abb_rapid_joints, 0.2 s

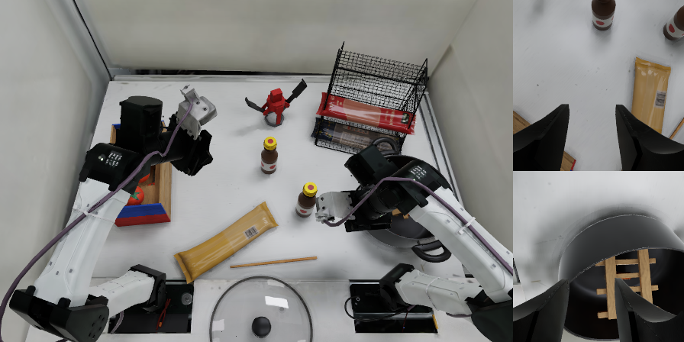R joints 36 63 65 -81 -1 -61, 159 -223 177, 14 13 -98, 98 10 16, 38. L joints -18 64 78 -52 22 18, 264 161 293, 56 -59 -58, -73 -69 0, 40. Camera -155 46 951, 49 -1 -87, 0 -100 1
T_ROB_R: MoveAbsJ [35.9,63.0,65.3,-80.6,-1.4,-60.7], vmax, fine, tool0;
T_ROB_R: g_MoveTo 38.2;
T_ROB_L: MoveAbsJ [-18.5,64.5,78.4,-52.3,22.1,17.7], vmax, fine, tool0;
T_ROB_L: g_MoveTo 40.5;

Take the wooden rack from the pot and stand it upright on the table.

T_ROB_R: MoveAbsJ [29.1,66.6,66.7,-81.9,2.9,-69.1], vmax, fine, tool0;
T_ROB_R: g_MoveTo 37.7;
T_ROB_L: g_MoveTo 40.3;
